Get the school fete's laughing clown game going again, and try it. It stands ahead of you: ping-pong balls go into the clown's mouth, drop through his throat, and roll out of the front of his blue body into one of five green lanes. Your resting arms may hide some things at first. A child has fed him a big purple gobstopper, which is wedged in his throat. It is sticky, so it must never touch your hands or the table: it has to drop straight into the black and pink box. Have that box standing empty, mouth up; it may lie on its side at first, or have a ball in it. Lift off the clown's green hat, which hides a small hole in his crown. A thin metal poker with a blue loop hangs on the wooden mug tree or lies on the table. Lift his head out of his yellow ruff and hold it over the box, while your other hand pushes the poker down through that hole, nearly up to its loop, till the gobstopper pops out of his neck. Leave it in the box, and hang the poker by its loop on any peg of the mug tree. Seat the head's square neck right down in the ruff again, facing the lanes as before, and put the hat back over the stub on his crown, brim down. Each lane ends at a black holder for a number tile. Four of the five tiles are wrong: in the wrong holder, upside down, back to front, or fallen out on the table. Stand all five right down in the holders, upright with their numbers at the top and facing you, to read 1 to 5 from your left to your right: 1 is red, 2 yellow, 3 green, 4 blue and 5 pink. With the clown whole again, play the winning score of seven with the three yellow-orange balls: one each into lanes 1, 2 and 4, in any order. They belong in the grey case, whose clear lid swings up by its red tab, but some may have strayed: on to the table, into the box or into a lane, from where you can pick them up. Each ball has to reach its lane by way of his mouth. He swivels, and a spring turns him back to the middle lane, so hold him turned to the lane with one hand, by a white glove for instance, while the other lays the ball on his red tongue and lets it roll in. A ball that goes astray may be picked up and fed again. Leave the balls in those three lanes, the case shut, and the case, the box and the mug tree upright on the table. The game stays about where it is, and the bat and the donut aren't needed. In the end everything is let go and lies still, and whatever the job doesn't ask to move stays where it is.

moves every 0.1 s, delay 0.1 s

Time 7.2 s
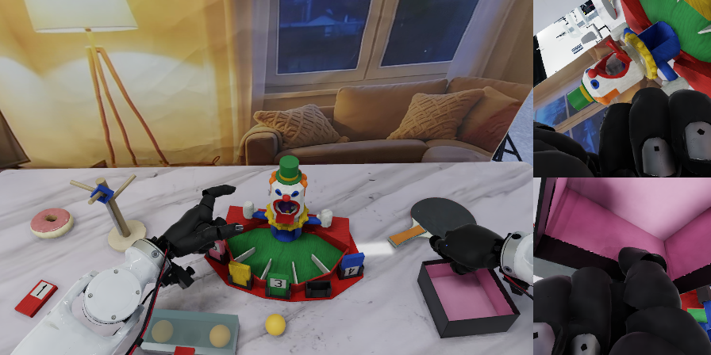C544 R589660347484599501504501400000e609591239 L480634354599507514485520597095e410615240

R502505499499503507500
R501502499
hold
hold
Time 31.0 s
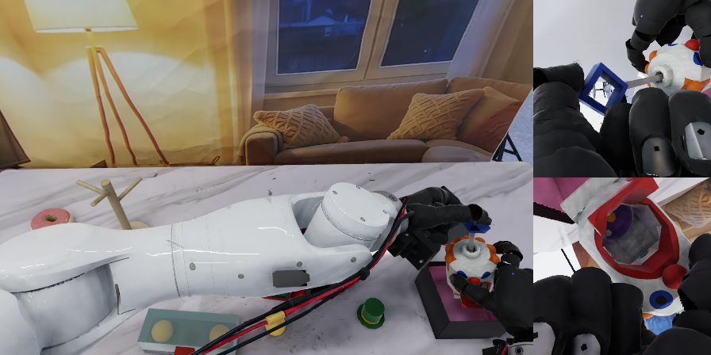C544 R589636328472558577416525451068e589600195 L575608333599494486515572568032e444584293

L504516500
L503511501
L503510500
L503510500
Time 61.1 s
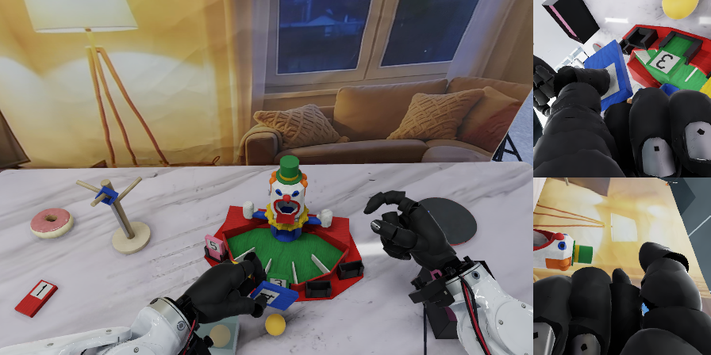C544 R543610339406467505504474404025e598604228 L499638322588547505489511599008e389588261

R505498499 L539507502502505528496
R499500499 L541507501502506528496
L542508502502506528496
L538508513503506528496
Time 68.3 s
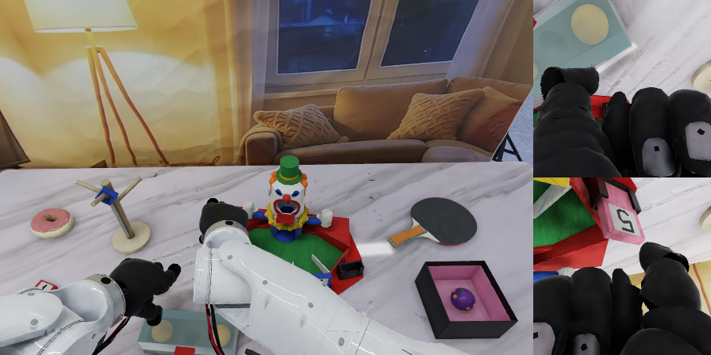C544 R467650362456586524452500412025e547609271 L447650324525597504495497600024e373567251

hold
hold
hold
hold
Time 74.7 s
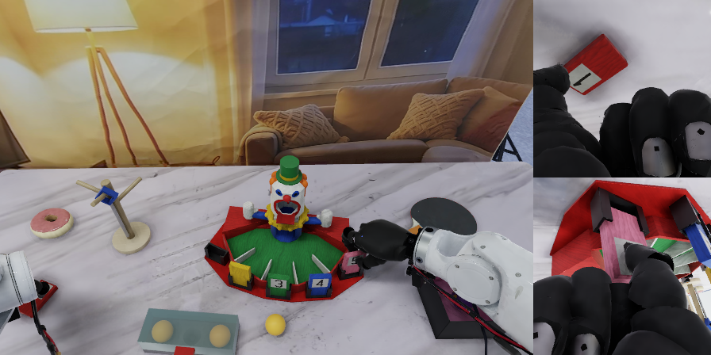C544 R541659351453588494519503402008e602595253 L371663335506599516406500535056e395606232

R500507500
R500505499
R500503499
hold
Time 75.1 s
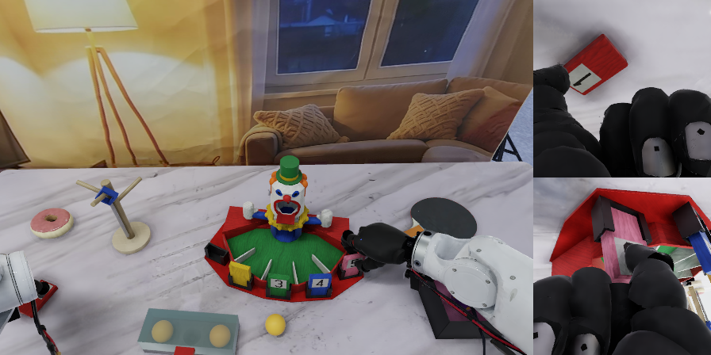C544 R541661351453588494519503402008e601596253 L371663335506599516406500535056e395606232

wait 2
L498510495
L496520490
L495526486
L495525487
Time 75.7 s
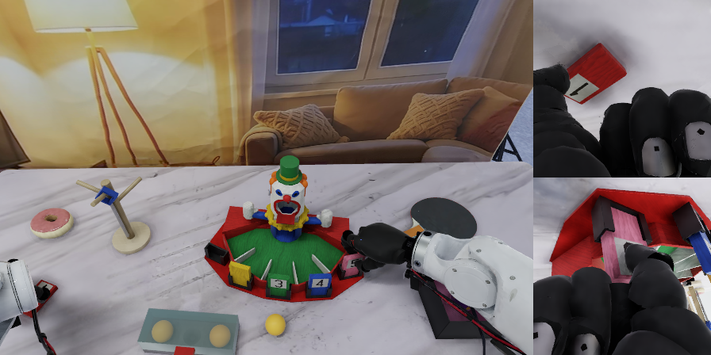C544 R541661351453588494519503402008e601596253 L370669332506598517407499536056e396607230

L497515492
L499506497
hold
hold
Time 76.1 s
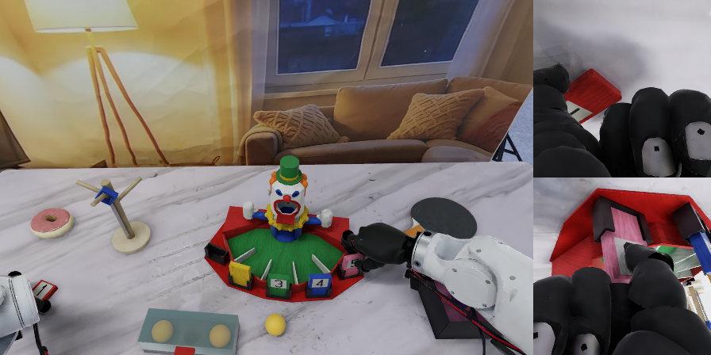C544 R541661351453588494519503402007e601596253 L369673330506599516406500535056e398608229

L499501500
L499502500
L499504499
L499505499
L500506498
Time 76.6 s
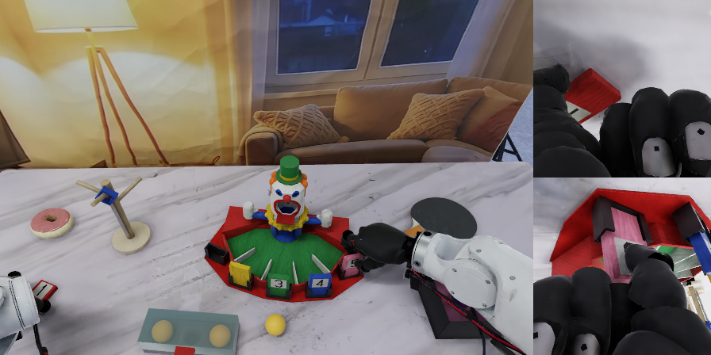C544 R541661351453588494519503402007e601596253 L369673331505598517406499535056e398609229

L500506498
L500500500500500500500
L500500500
hold
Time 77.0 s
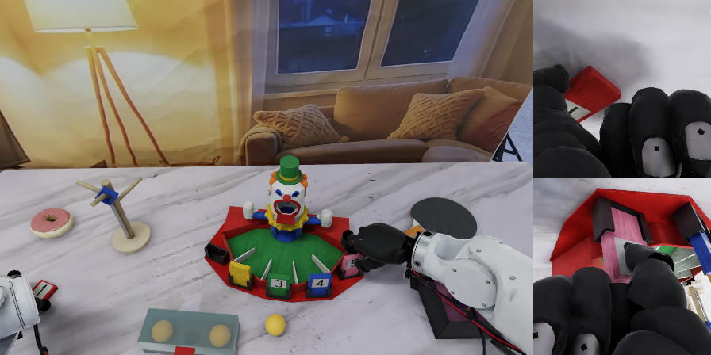C544 R541661351453588494519503402007e601596253 L369673331505598517406499535056e398609229

hold
R500500500500500500525 L500501499500500500473
R500500500500500500525 L500501499500500500473
R500500500500500500513 L500501499500500500491
R500498502 L500501499500500500495
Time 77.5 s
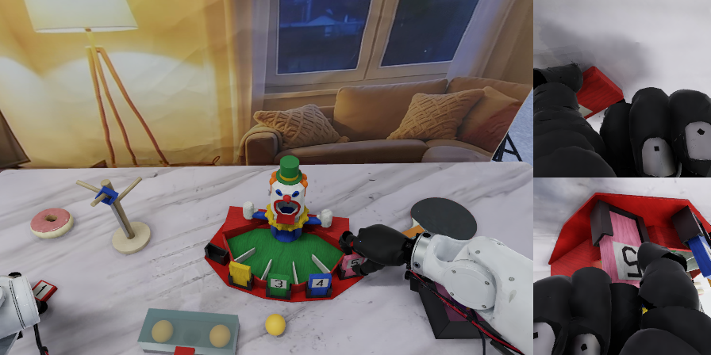C544 R541661350454588494519503402024e601595253 L369673331505598518407499536040e398609229

R500498502 L500501499500500500495
R500498502 L500501499500500500495
R500498501 L500501499500500500505
R502486501
R503474500
R486465500497507505500 L501488499
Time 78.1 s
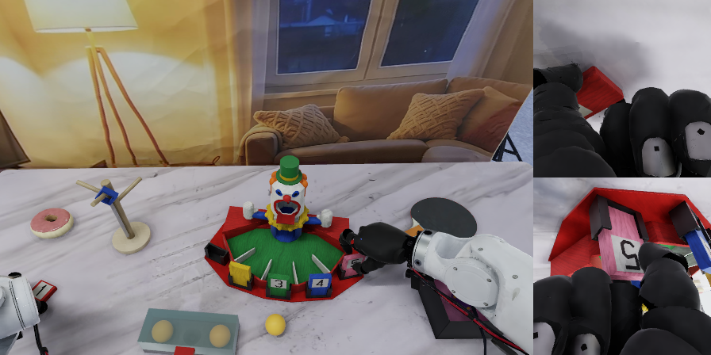C544 R541657351453588493519503402024e602595252 L369673331505598518407498536040e398608228

R468461498494514510500 L502476500
R450465493492517514500 L523470506509505499500
R444470492491520515500 L545471509516509497500
R438472491490521517500 L561480506518511495500
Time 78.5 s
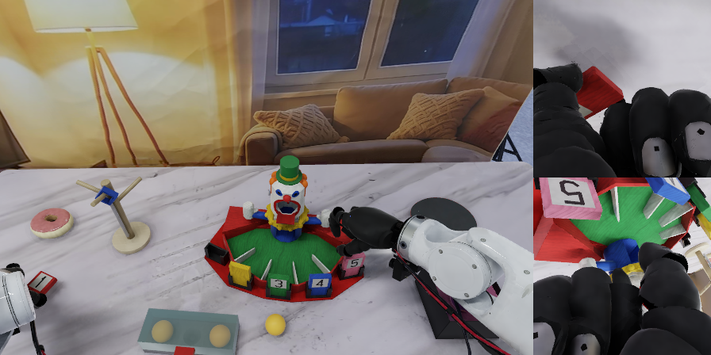C544 R526643351438578499491492401024e600597249 L378664332509596527409497541040e399608223

R437471492490521517500 L564481507520512495500
R438470493490521517500 L566482506520512494500
R438469493490521518500 L565482506520512494500
R440470493491520517500 L565483507520512494500
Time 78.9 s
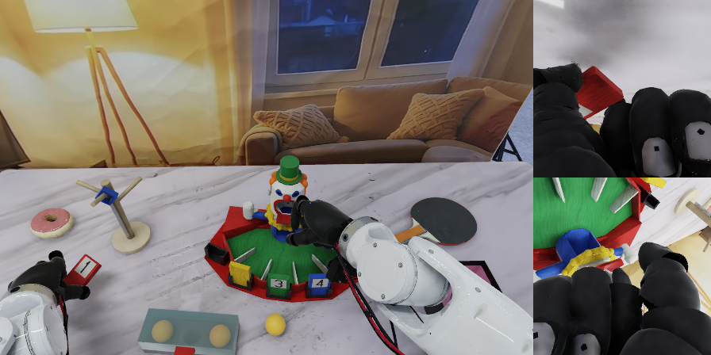C544 R502632349423563512463472411024e585609249 L404656336522583551417489554040e408612212

R441471493491520517500 L566484506519511494500
R453477494493516514500e436523495 L566483506519511494500
R463483494494511510500 L566482507520512494500
R483492498496506505500 L565483508520512495500
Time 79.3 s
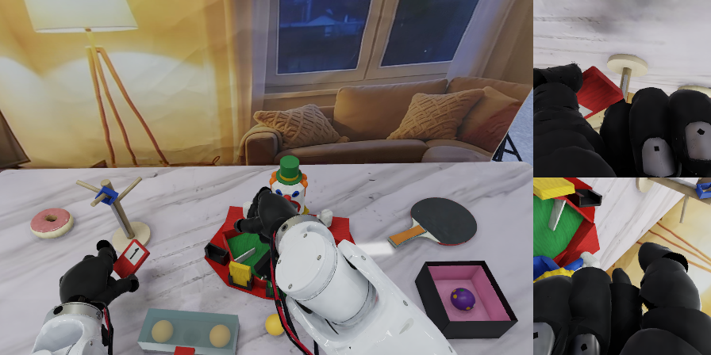C544 R484623347417550526450455426024e565618248 L430648339538563568425477563040e418615207

R494497499 L564485507519512495500
Re494502495 L563484508519512495500
Re493503494 L561483509519511495500
L549487508515509496500
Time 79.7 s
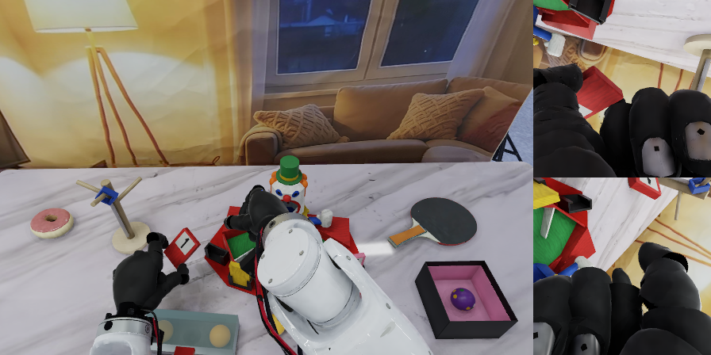C544 R482622347417549526450454427024e559619248 L456642342554540575434464566040e425617209

L537490507511506497500
L518494504506503498500
L507497502
L500498502
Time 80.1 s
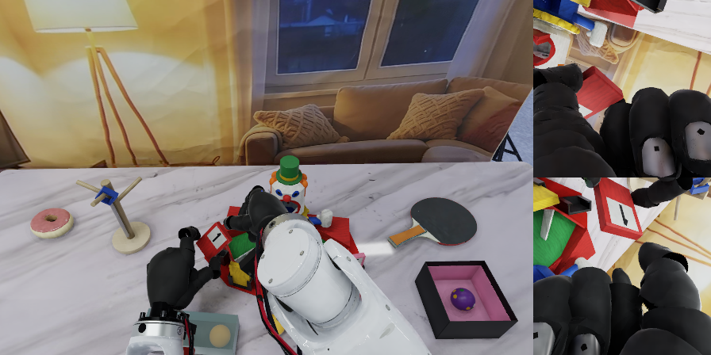C544 R482622347417549526450454427024e559620247 L465640343559531575437460567040e429619213

L500497502
L500497501
L500497501
L500497501
L500498501
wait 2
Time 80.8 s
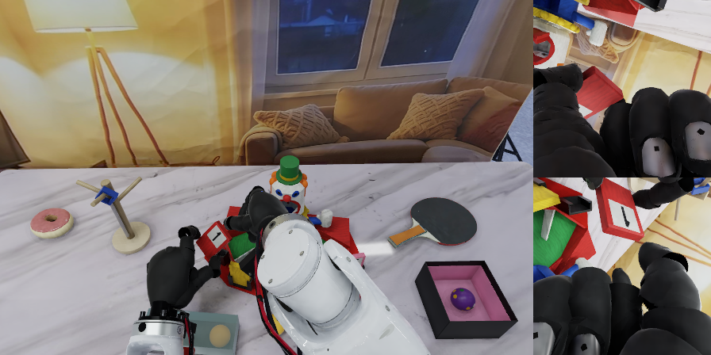C544 R482622347417549526450454427024e558620246 L465639344559531575437460566040e429619213

hold
R494507500
R489513500500500501500
R485519498500500502500
R485521498
R487519498
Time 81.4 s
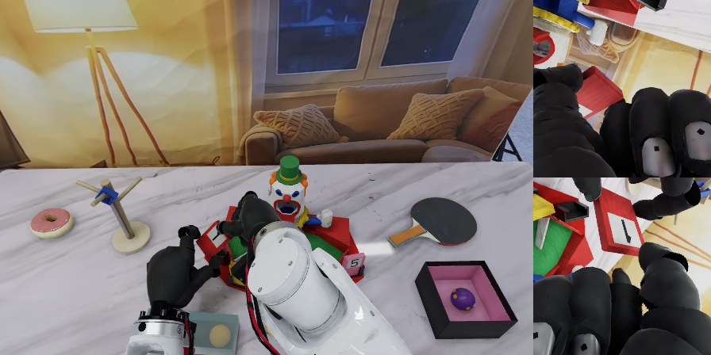C544 R477628347416547527451453426024e554620244 L465639344559531575437460566040e429619213

R489514499e484502492
R494507500e487502493
R498504499
hold
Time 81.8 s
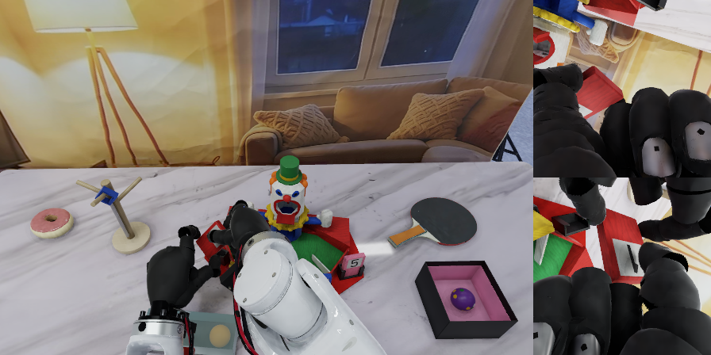C544 R475631347416547526451453427024e550621242 L465639344559531575437460566040e429619213

hold
hold
R500501500500501500474
R500501500500500500474
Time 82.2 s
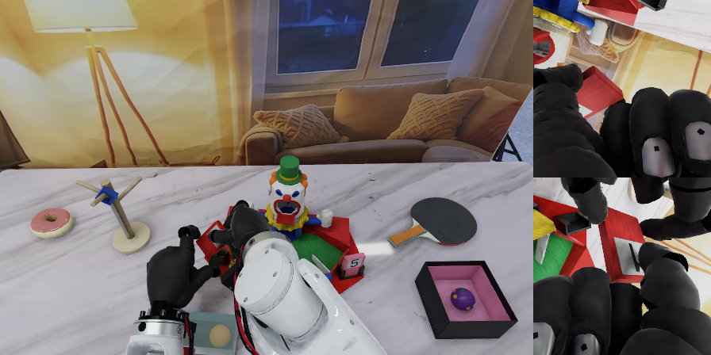C544 R474631347416547527451453427008e550621242 L465639344559531575437460566040e429619213

hold
hold
hold
hold
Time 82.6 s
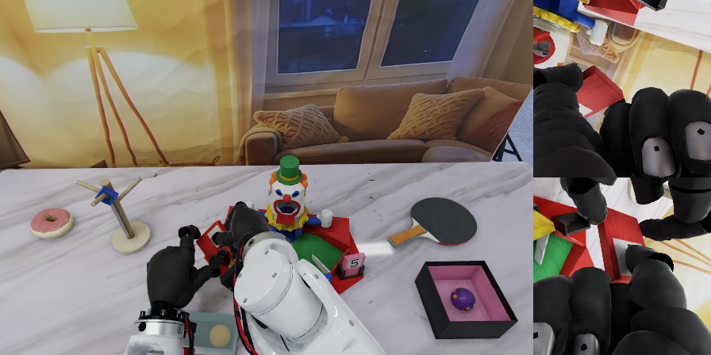C544 R474631347416547527451453427008e550621242 L465639344559531575437460566040e429619213

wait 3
L500500500500500500524
L500500500500500500524
L500500500500500500511
R499498500
